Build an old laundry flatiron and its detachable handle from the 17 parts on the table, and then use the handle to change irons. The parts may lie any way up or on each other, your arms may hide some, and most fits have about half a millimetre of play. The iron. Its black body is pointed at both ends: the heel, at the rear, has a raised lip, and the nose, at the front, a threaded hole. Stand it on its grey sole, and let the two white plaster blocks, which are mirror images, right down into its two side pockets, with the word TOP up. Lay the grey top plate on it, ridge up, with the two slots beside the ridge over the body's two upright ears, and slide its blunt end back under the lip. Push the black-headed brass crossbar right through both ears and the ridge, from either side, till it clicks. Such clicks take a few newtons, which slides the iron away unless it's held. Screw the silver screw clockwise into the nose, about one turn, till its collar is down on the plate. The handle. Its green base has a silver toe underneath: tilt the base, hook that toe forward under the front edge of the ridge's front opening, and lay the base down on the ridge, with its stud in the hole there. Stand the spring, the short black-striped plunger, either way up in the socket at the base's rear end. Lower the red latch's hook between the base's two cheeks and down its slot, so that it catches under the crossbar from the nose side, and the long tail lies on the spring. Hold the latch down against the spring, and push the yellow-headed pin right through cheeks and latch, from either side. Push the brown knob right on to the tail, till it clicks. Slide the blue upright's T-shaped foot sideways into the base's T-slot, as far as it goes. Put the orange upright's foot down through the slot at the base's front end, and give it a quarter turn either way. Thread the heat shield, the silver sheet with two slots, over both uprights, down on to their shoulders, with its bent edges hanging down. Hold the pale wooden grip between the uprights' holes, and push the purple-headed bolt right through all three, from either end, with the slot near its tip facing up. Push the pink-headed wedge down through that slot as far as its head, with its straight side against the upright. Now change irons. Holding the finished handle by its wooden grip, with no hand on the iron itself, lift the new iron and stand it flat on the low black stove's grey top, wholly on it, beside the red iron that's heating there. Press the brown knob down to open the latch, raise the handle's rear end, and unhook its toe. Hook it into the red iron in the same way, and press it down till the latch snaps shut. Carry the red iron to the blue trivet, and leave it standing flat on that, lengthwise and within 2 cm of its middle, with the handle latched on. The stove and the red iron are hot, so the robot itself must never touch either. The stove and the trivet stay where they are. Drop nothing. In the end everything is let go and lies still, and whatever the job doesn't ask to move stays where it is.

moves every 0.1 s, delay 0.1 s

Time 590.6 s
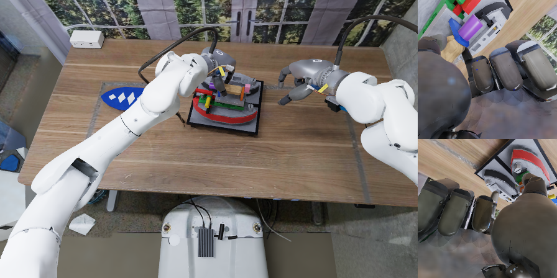C565 R553645357484599501482498402048e621610247 L512659374495600501519500598026e424626287

hold
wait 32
L491499501
L482499501
L470498503
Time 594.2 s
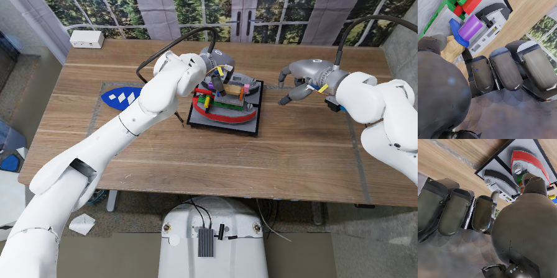C565 R553645357484599501482498402048e621610247 L510659374495600501519500598026e422626286

L464498502
L458496503
L456496503
L456496504
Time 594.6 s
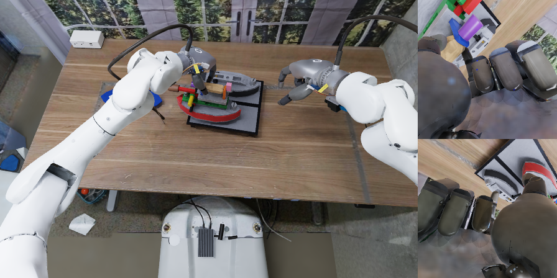C565 R553645357484599501482498402048e621610247 L495657374495600501520500598026e412624282

L456497504
L455498505
L455498506500499500490
L455500508
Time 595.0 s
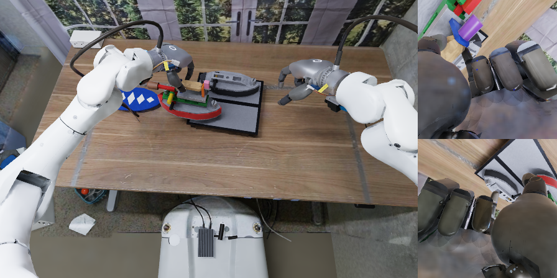C565 R553645357484599501482498402048e621610247 L478656376495600501520500598026e402621277

L454501509500498500490
L455502510500497500490
L457502511500497500490
L459503512
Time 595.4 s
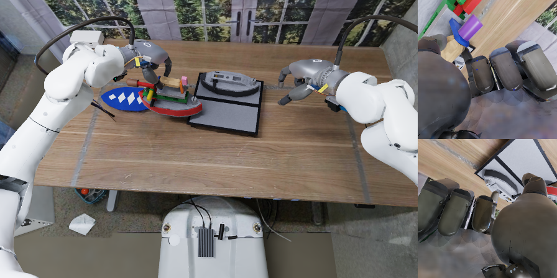C565 R553645357484599501482498402048e621610247 L461656380495600502518499598026e395618273

L458504513499497500490
L457503515500496500490
L458502516500497500490
L460502516500497500490
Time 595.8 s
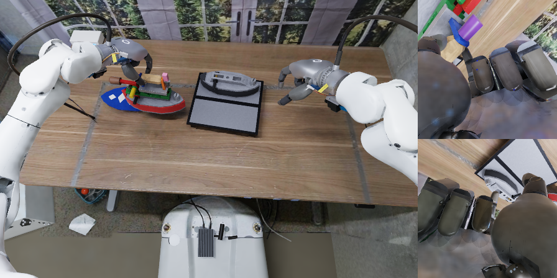C565 R553645357484599501482498402048e621610247 L445658385495600501515500599026e392614272

L460503517500497500490
L460504516500497499490
L459505516500497499490
L463505516500497500490
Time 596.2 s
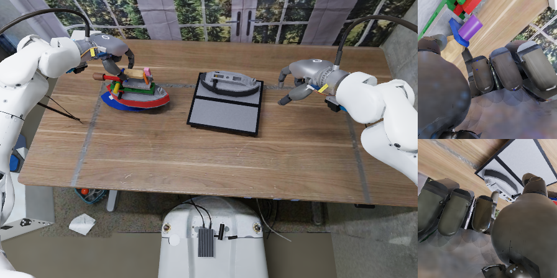C565 R553645357484599501482498402048e621610247 L429659391495600501511499599026e392611274

L467506515499497500490
L479510510
L487514506
L496517502
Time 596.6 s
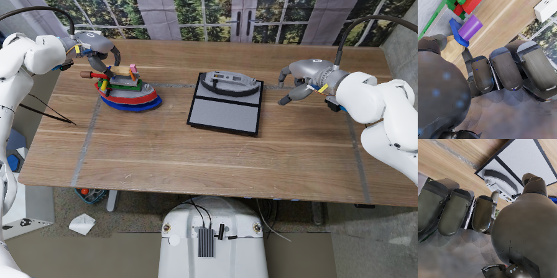C565 R553645357484599501482498402048e621610247 L418663396495600501508499600026e394608278

L500518500
L502510499
L501506498
L500502499
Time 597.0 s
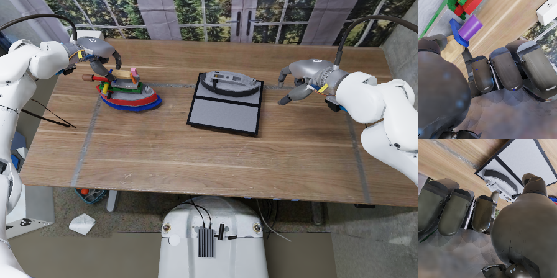C565 R553645357484599501482498402048e621610247 L417667397495600501508500600026e396609279

hold
hold
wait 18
L502502501
L503505503
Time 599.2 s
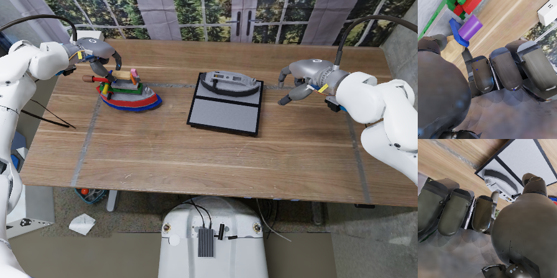C565 R553645357484599501482498402048e621610247 L417668396495600501508500600026e396609279

L502506502
L500506501
L498506500500500500490
L497506499500500499490
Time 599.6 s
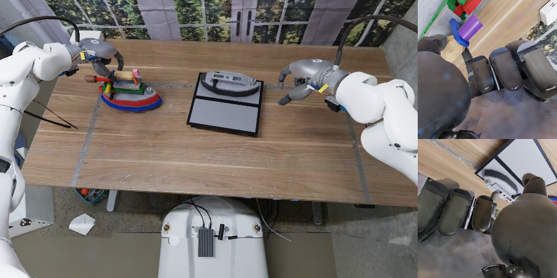C565 R553645357484599501482498402048e621610247 L418670397496600501508499600026e397609280

L496505499500500498490
L496506499
L497505499
L498505498
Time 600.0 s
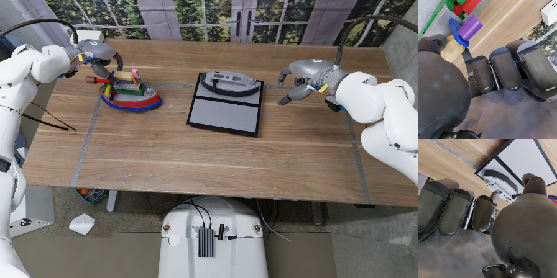C565 R553645357484599501482498402048e621610247 L417671398498600502509498600026e397609280

L499505498
L499504498
L499505498
L498505498
L498504498
L498504498
L499504498
L499503498
L499503499
L499502499
L500502499
L500502499
L500502499
L499502499
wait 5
L500501500
L501500500
L500500500500500500527
L500500500500500500527
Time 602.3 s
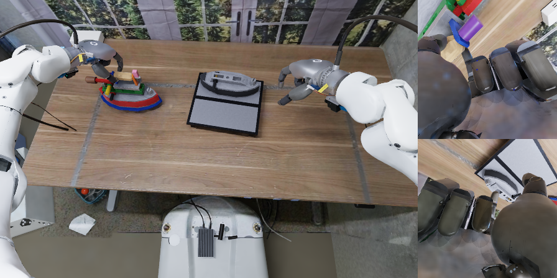C565 R553645357484599501482498402048e621610247 L417671398498600501509499600026e397609280

L500500500500500500520
L502496501
L502495502
L501496502
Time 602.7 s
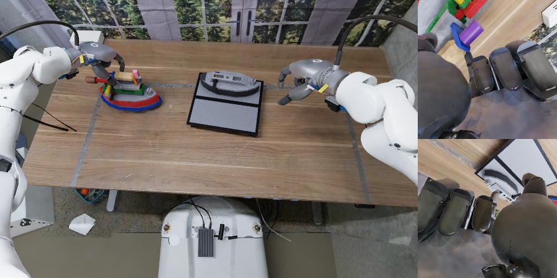C565 R553645357484599501482498402048e621610247 L417672397497600501509500600047e398610280

L500497502
L500497502
L501497501
hold
hold
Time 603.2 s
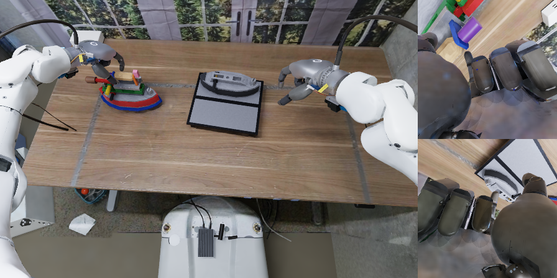C565 R553645357484599501482498402048e621610247 L418671397498600501509499600047e397609280

hold
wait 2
L497492498
L495483496
L492471495
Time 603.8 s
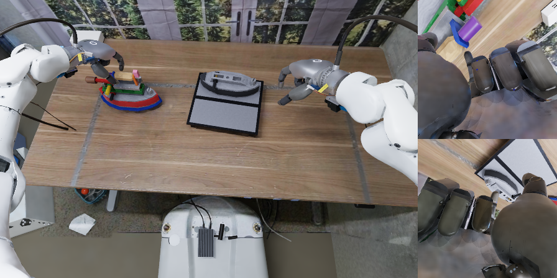C565 R553645357484599501482498402048e621610247 L417669397498600501509499600047e396609280

L491465493
L492468495
L494474497
L498485499
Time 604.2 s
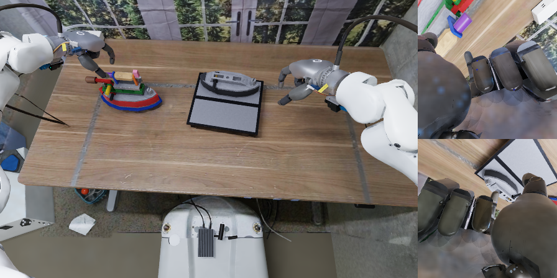C565 R553645357484599501482498402048e621610247 L414658394498600501508499600047e393606277

L499494500
hold
hold
hold
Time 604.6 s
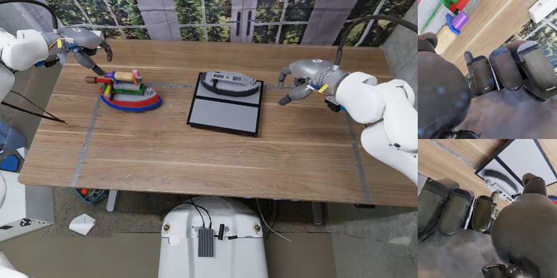C565 R553645357484599501482498402048e621610247 L413655394498600501508499600047e392605277

hold
hold
hold
hold
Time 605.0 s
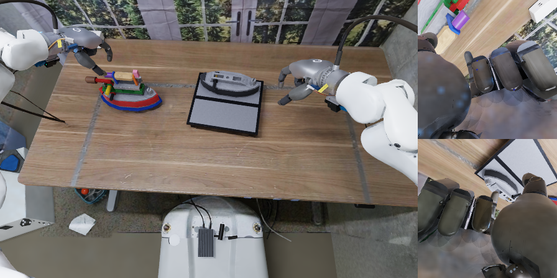C565 R553645357484599501482498402048e621610247 L413655394498600501508499600047e392605277

hold
hold
hold
hold
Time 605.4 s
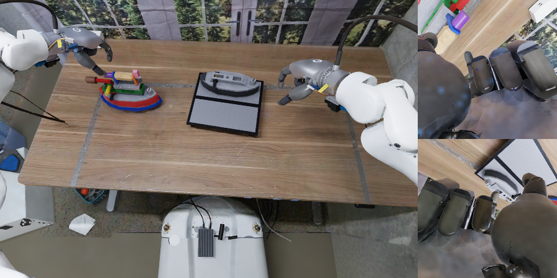C565 R553645357484599501482498402048e621610247 L413655394498600501508499600047e392605277

hold
hold
hold
hold
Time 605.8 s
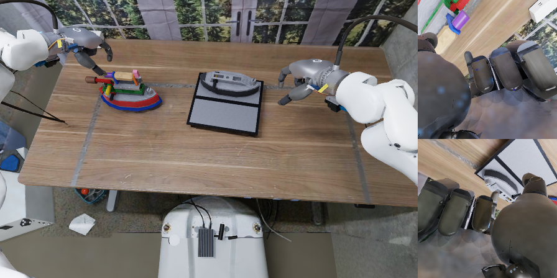C565 R553645357484599501482498402048e621610247 L413655394498600501508499600047e392605277

done
